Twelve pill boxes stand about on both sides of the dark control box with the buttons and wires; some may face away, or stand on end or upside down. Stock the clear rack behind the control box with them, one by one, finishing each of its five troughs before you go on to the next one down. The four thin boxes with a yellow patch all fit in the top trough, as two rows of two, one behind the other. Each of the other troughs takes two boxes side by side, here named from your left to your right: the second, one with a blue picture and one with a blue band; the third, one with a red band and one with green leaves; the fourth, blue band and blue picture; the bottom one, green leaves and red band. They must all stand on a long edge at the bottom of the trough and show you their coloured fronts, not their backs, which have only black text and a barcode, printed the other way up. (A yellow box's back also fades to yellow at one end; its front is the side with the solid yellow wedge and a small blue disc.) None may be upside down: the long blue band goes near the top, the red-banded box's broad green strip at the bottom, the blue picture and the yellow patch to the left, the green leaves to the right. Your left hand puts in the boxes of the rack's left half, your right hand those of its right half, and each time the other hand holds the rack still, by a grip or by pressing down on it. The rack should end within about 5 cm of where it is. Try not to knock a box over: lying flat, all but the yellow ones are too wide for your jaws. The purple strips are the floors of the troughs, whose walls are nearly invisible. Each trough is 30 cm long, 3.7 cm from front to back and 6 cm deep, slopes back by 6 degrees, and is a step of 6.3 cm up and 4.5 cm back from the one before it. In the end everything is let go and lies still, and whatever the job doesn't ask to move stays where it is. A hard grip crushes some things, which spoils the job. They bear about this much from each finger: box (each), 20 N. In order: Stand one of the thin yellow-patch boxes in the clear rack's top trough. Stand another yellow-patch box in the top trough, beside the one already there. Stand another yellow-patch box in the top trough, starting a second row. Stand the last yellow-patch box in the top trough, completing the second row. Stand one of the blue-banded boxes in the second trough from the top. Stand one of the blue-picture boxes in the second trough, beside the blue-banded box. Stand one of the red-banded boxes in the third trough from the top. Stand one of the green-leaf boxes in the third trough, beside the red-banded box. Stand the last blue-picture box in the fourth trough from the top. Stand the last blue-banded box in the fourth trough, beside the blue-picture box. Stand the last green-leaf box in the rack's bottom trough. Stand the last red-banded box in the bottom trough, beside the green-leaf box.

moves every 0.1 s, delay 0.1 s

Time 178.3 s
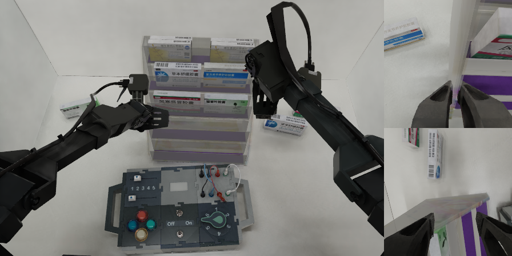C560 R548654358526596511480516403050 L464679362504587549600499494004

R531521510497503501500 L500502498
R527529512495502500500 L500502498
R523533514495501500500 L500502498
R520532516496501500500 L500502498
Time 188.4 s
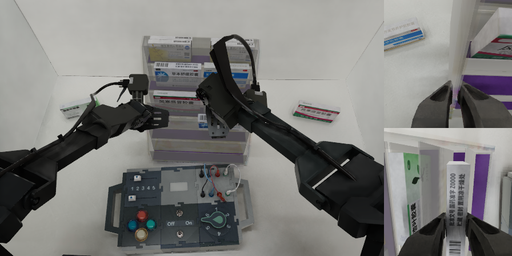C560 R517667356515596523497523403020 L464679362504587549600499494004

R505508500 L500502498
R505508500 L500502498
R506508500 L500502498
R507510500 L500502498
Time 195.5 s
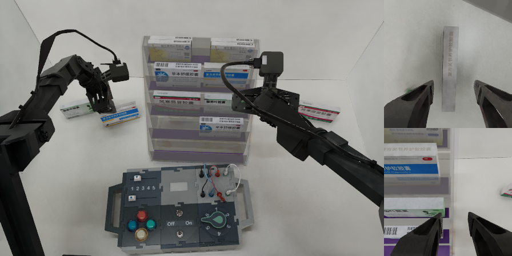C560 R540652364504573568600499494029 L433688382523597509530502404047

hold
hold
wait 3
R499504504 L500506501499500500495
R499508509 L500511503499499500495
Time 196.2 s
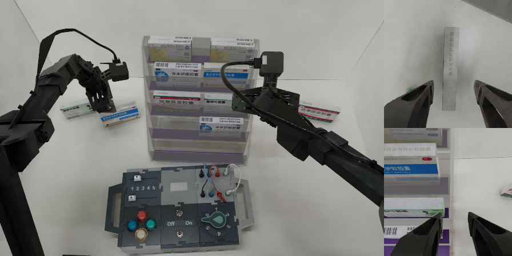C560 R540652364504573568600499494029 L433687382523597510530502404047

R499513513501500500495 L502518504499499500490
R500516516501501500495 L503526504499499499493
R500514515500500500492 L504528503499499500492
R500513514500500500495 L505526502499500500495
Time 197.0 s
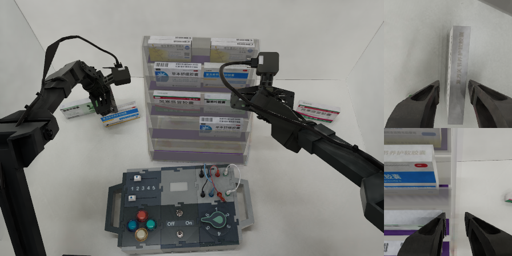C560 R540659371504572569600499494020 L433694384523597512531504405033

R499502503500501500493 L505511498498500499495
R500502502500501500495 L505511498498500499495
R500502502499500500492 L506510499498501500490
R499502502500500500493 L505510498498501500490
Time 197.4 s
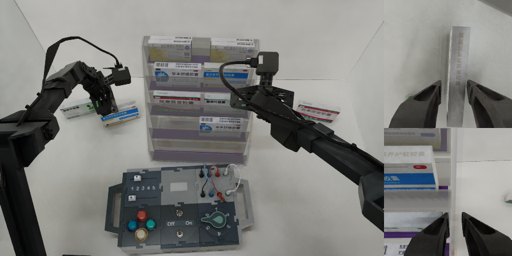C560 R540659371505572569600499494013 L433695384523597512532504405029

R499501501500500500495 L504507499498501500490
R501501500500500500495 L504504499499500500490
R501501500 L503503499499500500491
L502503498499500500493
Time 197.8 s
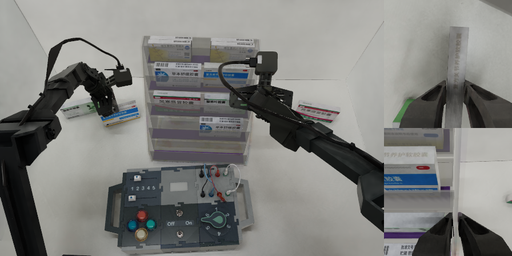C560 R540659372504572569600499494004 L433696385523597511531503405017

L502503498499500500495
R501501500499500500505 L502503498499501500495
R501504499 L502492499499501500505
R502506499 L502481499
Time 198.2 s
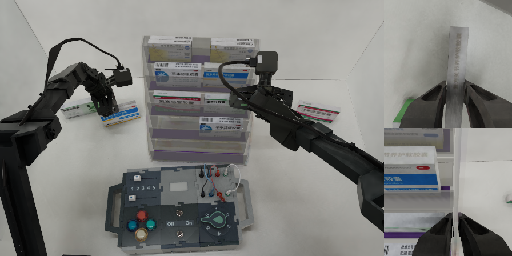C560 R540659372504572569600500495004 L433696384523597510531502405017

R501506499 L502469494499503501500
R501505499 L500456492501505503500
R501505498 L498453493502505503500
R501505498 L500454486501506503500
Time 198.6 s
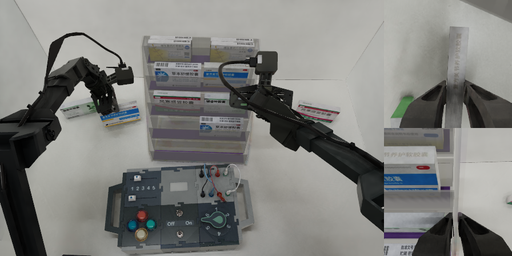C560 R540659372504572570600499495004 L435692382522597505527499404017

R501505498 L501458478500507503500
R501505498 L502458473499508504500
R501505498 L501469481500506503500
R501505498 L502470480500506503500
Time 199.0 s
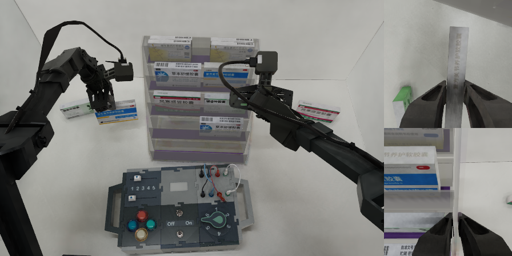C560 R540659372504572570600499495004 L436678375519598502518498402017

R501505498 L502469475500507503500
R501505498 L503464471499507503500
R501505498 L507463470500508502500
R501505498 L508465469499508502500
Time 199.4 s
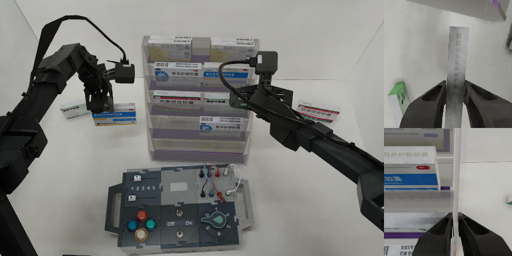C560 R540659372504572570600499495004 L438670367515599499511497401017

R501505498 L508470473500507502500
R501505498 L513472475500506501500
R501505498 L518474476500506501500
R501505498 L526477479501506499500
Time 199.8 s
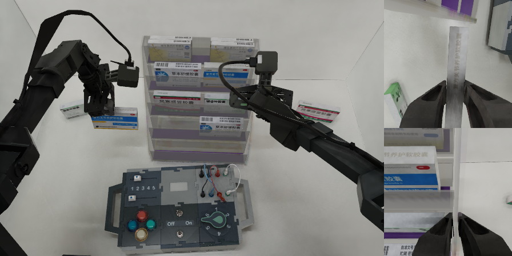C560 R540659372504572570600499495004 L442662359513599496503496400017

R501505498 L531482484502505498500
R501505498 L535487490504504497500
R501505498 L536490493504503496500
R501505498 L538493497505502496500
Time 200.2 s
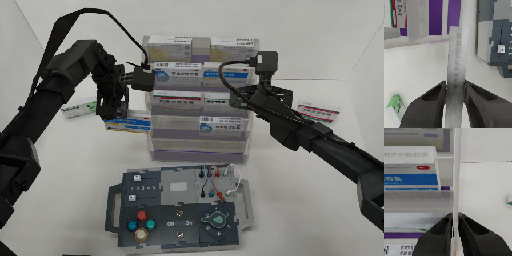C560 R540659372504572570600499495004 L454656354515599497495498400017

R501505498 L537495500506501496500
R501505498 L537498503507501495500
R501505498 L536499505507501495500
R501505498 L523499503505500497500
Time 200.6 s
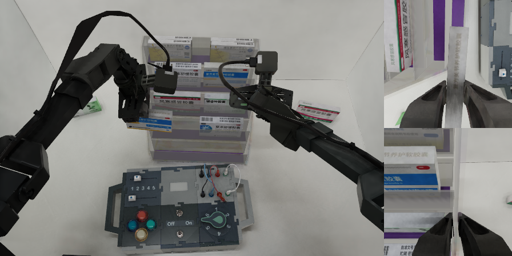C560 R540659372504572570600499495004 L468655354519598503492505400017

R501505498 L520502504504499497500
R501505498 L518504506504499497500
R501506497 L518505506504499498500
R501505498 L515505504503499498500
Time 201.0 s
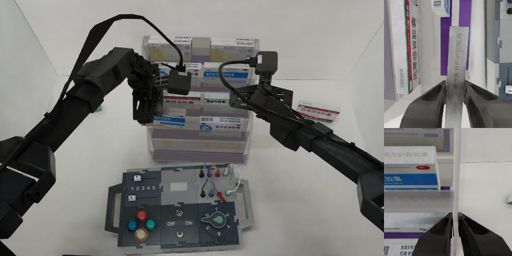C560 R540659372504572570600499495004 L476656355523597509492511401017

R501505498 L511504505503499498500
R501505498 L507504505504499498500
R501505498 L505506505503499499500
R501505498 L506506503503499499500
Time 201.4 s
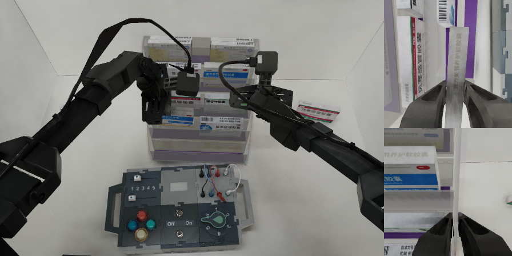C560 R540659372504572570600499495004 L481657356525596513492515402017

R501505498 L505506503502499499500
R501505498 L504506503503499499500
R501505498 L503506503
R501505498 L501505502
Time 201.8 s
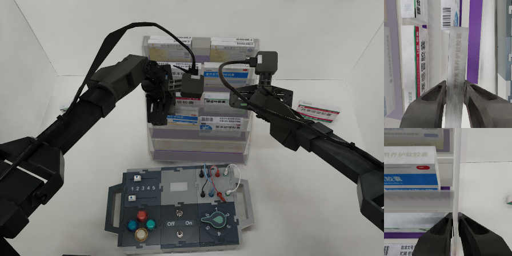C560 R540659372504572570600499495004 L484658357526595516492519402017

R501505498 L499504500
R501505498 L497503500
R501505498 L496503500
R501505498 L496503500
R501505498 L496502501
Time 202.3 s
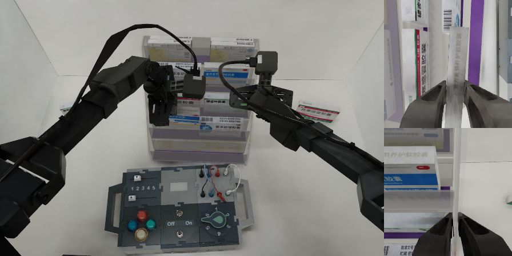C560 R540659372504572570600499495004 L485658357526595517492520402017

R501505498 L497502501
R501505498 L497501500
R501505498 L498501500
R501505498 L498500501
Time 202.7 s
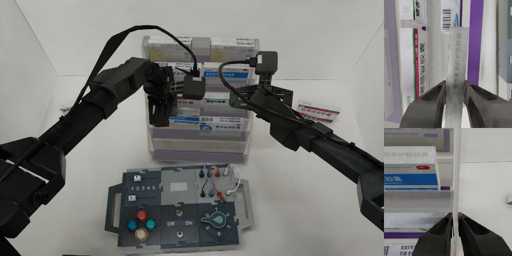C560 R540659372504572570600499495004 L484659357526595517492519402017

R501505498
R501505498
R501505498 L497506502500498499500
R501505498 L494512503
R501505498 L493518503499497500500
R501505498 L493520503
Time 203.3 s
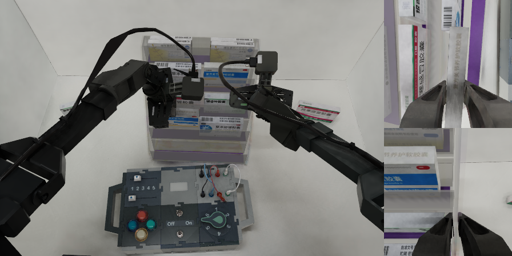C560 R540659372504572570600499495004 L483661358526595517494519402017

R501505498 L496515502
R501505498 L497513501
R501505498 L499511501
R501505498 L499512500
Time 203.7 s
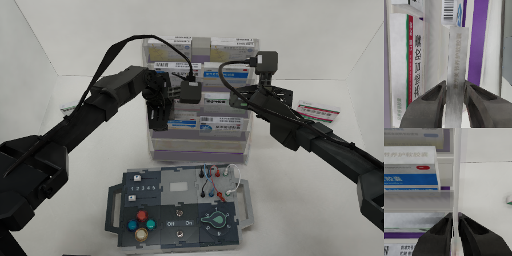C560 R540659372504572570600499495004 L482666358526595517496519402017

R501505498 L499510501
R501505498 L499510500
R501505498 L499510500
R501505498 L499509500
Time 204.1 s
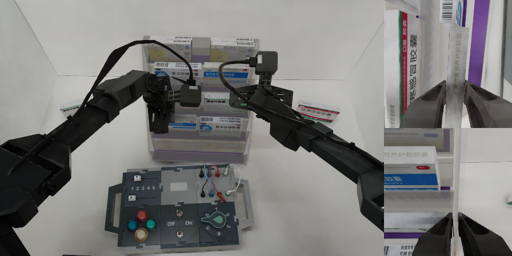C560 R540659372504572570600499495004 L482670358526595517496519402017

R501505498 L499507500
R501505498 L499504500
R501505498
R501505498
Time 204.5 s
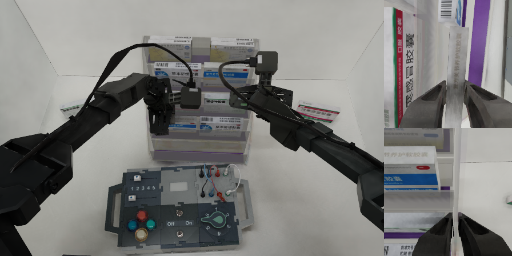C560 R540659372504572570600499495004 L482672358526595517496519402017

R501505498
R501505498
R501505498
R501505498
R501505498
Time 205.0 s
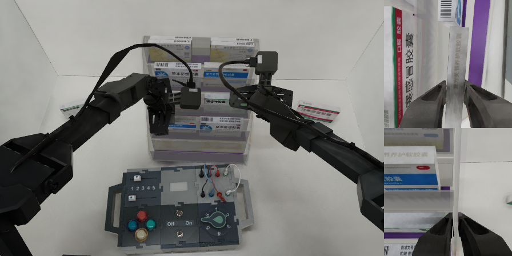C560 R540659372504572570600499495004 L482672358526595517496519402017

R501505498
R501505498
R501505498 L500500499500500500514
R501505498 L500500499500500500509
R501505498 L500499500500500500505
R501505498
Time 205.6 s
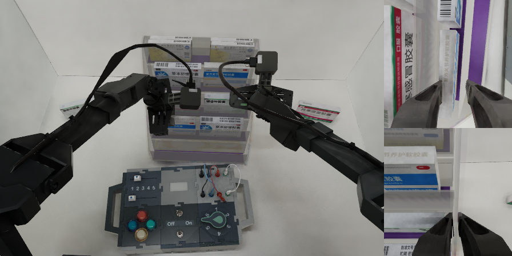C560 R540659372504572570600500495004 L482672358526595517496518402026

R501505498 L499489497
R501505498 L497479494
R501505498 L494469491500499500522
R501505498 L491462491501498500522
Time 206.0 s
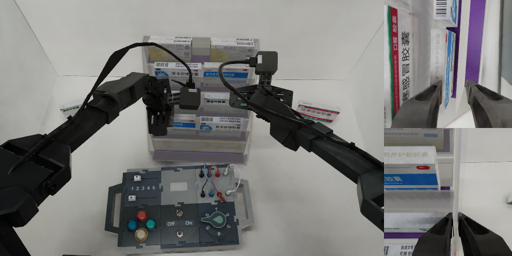C560 R540659372504572570600500495004 L481670357525596515495517402030

R501505498 L480469494499496501514
R501505498 L470477497498495503500
R501505498 L462486502498494503500
R501505498 L460489505498494503500
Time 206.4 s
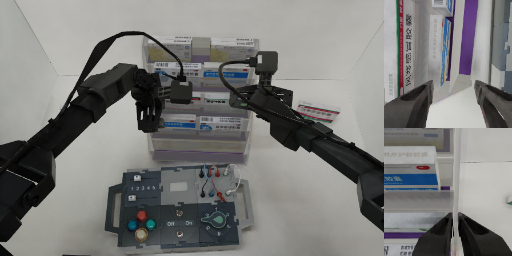C560 R540659372504572570600500495004 L474662354522597513498514401048

R501505498 L460494507498495503500
R501505498 L460496508498496503500
R501505498 L462499512498496503500
R501505498 L463502516498495503500
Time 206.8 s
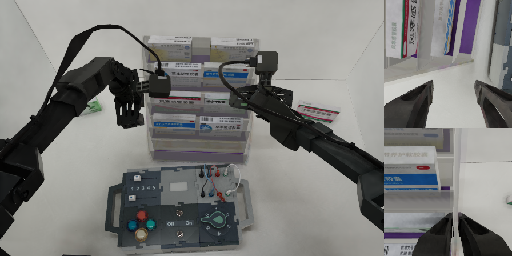C560 R540659372504572570600500495004 L461661356518598510504510401048

R501505498 L465507519498496503500
R501505498 L466510520499496503500
R501505498 L466511521499496503500
R501505498 L467511522499497503500
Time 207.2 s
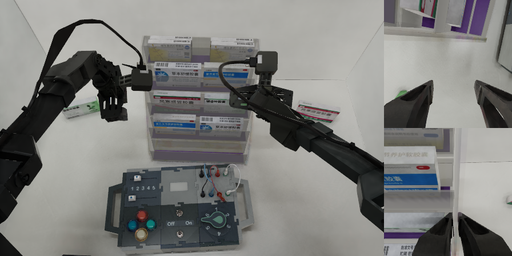C560 R540659372504572570600500495004 L450664361514599509508507401048

R501505498 L467511522499497503500
R501505498 L467511522499496503500
R501505498 L467512522499496503500
R501505498 L467512522499497503500
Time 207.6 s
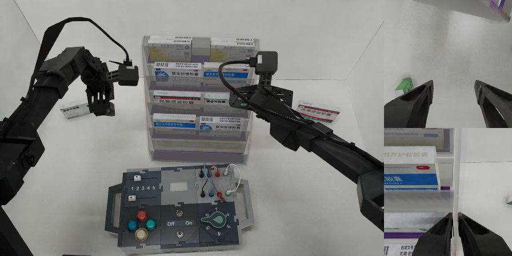C560 R540659372504572570600500495004 L438669369510599507513505401048

R501505498 L467512522499497502500
R501505498 L466511522500497502500
R501505498 L466511522500496503500
R501505498 L466511522500496503500
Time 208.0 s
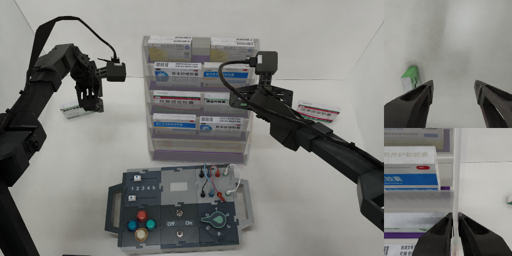C560 R540659372504572570600500495004 L427675375508600505516504401048

R501505498 L467511522500497503500
R501505498 L467511521500497503500
R501505498 L466511521500496503500
R501505498 L467512520500496503500
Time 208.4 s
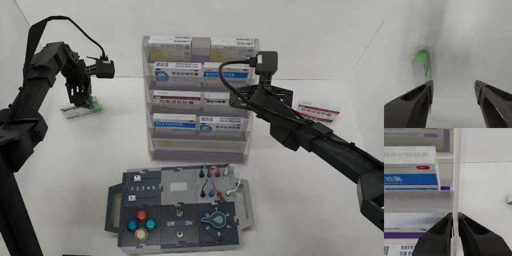C560 R540659372504572570600500495004 L416681382504600503521502402048

R501505498 L478506515501497502500
R501505498 L480505513501498502500
R501505498 L483504513501498502500
R501505498 L482505512
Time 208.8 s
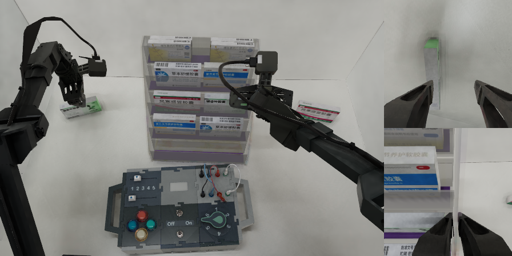C560 R540659372504572570600500495004 L408685387502600503524502403048

R501505498 L484502510501498502500
R501505498 L487501509
R501505498 L490501508501498502500
R501505498 L492501507
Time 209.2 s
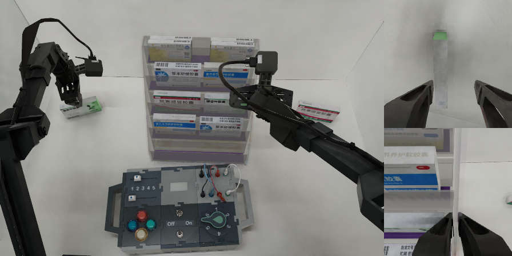C560 R540659372504572570600500495004 L404689389501600502526502403048

R501505498 L493500507501498501500
R501505498 L492500507
R501505498 L491499507501497501500
R501505498 L492499506
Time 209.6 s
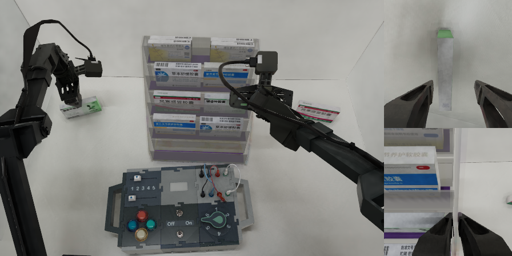C560 R540659372504572570600500495004 L402691390500600501527501404048

R501505498 L494496505
R501505498 L496494504
R501505498 L497493504
R501505498 L497493504
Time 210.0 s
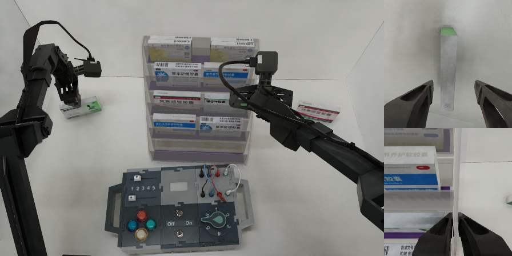C560 R540659372504572570600500495004 L401692391500600501528501404048

R501505498 L497493503
R501505498 L497493503
R501505498 L498494503
R501505498 L498495503
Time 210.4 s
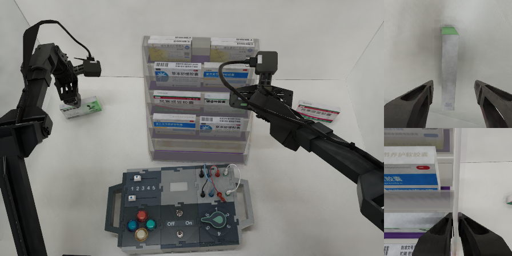C560 R540659372504572570600500495004 L401692391500600501528501404048

R501505498 L499496501
R501505498 L500498500
R501505498 L500498500
R501505498 L500498500
R501505498 L500498500
R501505498 L500498500
R501505498 L500498500
R501505498
R501505498 L498504500499500501495
R501505498 L496509501500499501495
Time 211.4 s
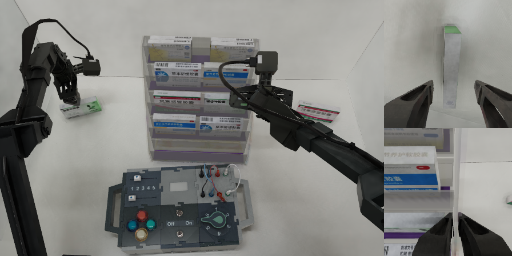C560 R540659372504572570600500495004 L400691392499600502528502404048

R501505498 L496516502500498500490
R501505498 L496524502500498500492
R501505498 L498528500499499500491
R501505498 L499527500499500500495
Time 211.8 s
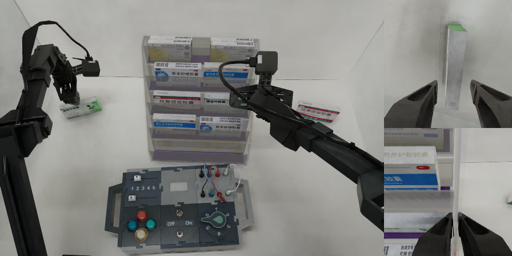C560 R540659372504572570600500495004 L399694393498600503530504405037

R501505498 L500524498
R501505498 L501523497
R501505498 L501519496
R501505498 L501515496
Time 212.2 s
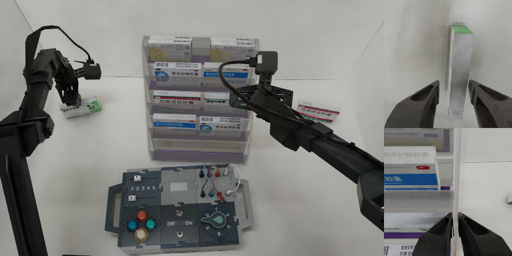C560 R540659372504572570600500495004 L399697393498600504530505405033

R501505498 L501514495497500499495
R501505498 L501513495497500499495
R501505498 L501513496498500499490
R501505498 L501509497499500500490
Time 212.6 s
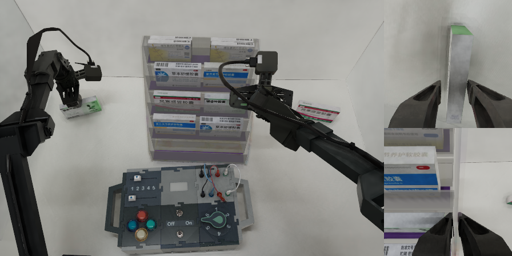C560 R540659372504572570600500495004 L399699393498600503530504405028

R501505498 L501505498499500500490
R501505498 L501503499499500500490
R501505498 L501502499499500500491
R501505498 L501501500500500500493
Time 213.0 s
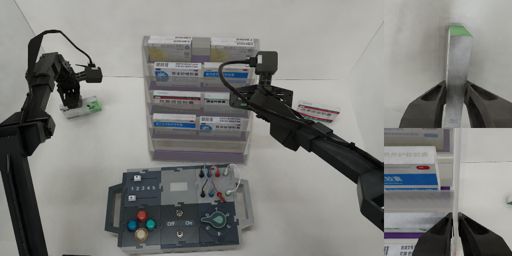C560 R540659372504572570600500495004 L399701392499600503530503405017

R501505498 L500501500500500500495
R501505498 L500501500500500500495
R501505498 L501490500500500500505
R501505498 L500480500
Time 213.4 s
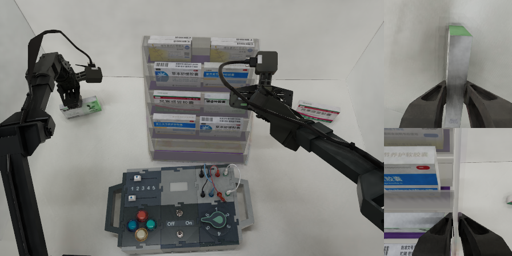C560 R540659372504572570600500495004 L399701392499600502530503405017

R501505498 L505469494500503501500
R501505498 L510459491502505502500
R501505498 L519455485503507503500
R501505498 L526460481502508503500
